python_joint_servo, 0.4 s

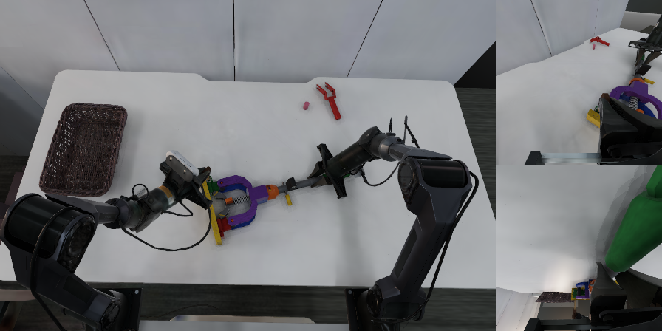R joints -3 124 -68 37 53 45, 337 -209 21, -12 52 -84, -97 -26 -2, 21. L joints -21 102 -24 25 -45 -6, 323 109 116, 65 -56 -51, -66 -75 -1, 8. Camera -9 15 903, 41 -3 -91, -1 -100 3
right.servo_j([-0.048, 2.164, -1.189, 0.639, 0.926, 0.787])
right.gripper.move(0.021)
left.servo_j([-0.375, 1.783, -0.423, 0.430, -0.778, -0.110])
left.gripper.move(0.008)

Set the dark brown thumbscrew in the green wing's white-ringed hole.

right.gripper.move(0.000)
left.servo_j([-0.367, 1.809, -0.434, 0.437, -0.791, -0.103])
left.gripper.move(0.000)
